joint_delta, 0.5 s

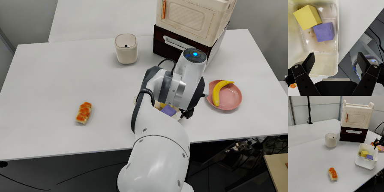R joints -22 -42 1 -154 4 116 33, 323 -107 179, 6 5 -100, -82 -57 -8, 89. Camera -123 36 944, 56 -1 -83, -3 -100 -1

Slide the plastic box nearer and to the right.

R537440566543540402581499
